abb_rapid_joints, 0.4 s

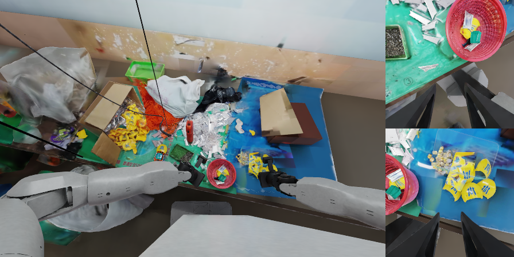R joints -26 -68 90 109 -90 -11 -38, 299 -299 153, 31 5 -95, 13 -99 0, 37. L joints 32 44 -90 -105 87 37 -34, 290 44 156, 4 -29 -96, -58 -79 21, 49. Torso joints -76. Base. Head 0 64. Camera 163 57 997, 44 1 -90, 1 -100 -1
T_ROB_R: MoveAbsJ [-26.5,-67.7,89.8,108.6,-89.7,-10.7,-37.8], vmax, fine, tool0;
T_ROB_R: g_MoveTo 36.8;
T_ROB_L: MoveAbsJ [31.8,44.4,-90.5,-104.8,86.5,36.7,-34.2], vmax, fine, tool0;
T_ROB_L: g_MoveTo 49.0;
Set_torso [-76.2];
Set_base [0.0,0.0,0.0];
Set_head [0.0,64.0];

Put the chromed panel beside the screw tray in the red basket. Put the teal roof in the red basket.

Stop;
